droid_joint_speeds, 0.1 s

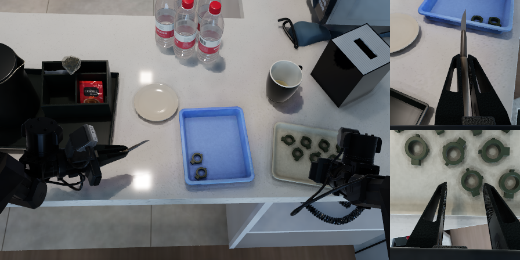R joints -11 105 -39 -11 -1 1, 353 -392 46, 53 -11 -84, -19 -98 0, 37. L joints -15 122 -41 -55 -51 23, 380 95 89, 33 -89 -30, -94 -34 0, 8. Camera 11 6 885, 47 -9 -88, -4 -100 8

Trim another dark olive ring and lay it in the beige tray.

[1.08, 0.07, -0.26, 0.55, -0.58, 0.84, 0.63, 0.00, 0.00, 0.00, 0.00, 0.00, 0.00, 1.00]
